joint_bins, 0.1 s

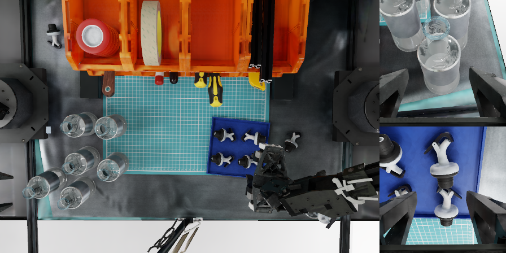R joints 31 5 30 -11 52 -135, -154 -158 86, 9 13 -99, -99 13 -7, 47. L joints -123 -9 53 47 86 -140, -201 420 146, -4 -84 -54, -100 7 -3, 56. Camera -1 4 866, -7 0 -100, 1 -100 0

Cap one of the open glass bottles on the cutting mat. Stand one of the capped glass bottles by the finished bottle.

129 130 128 127 128 126 214 128 128 128 128 128 128 255
